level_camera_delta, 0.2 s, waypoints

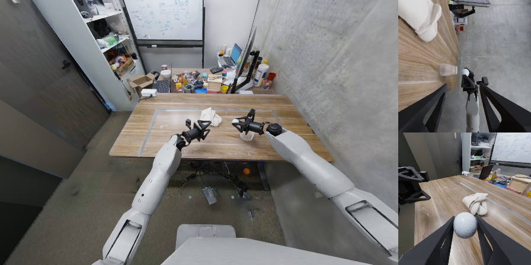R 224 538 515, -79 24 57, 59 1 81, 42. L 57 531 471, 81 9 58, 7 -100 5, 64. Camera 715, 0 78 63, 100 0 0

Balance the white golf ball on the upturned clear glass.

R539500507498510497458 L498501498500500501501
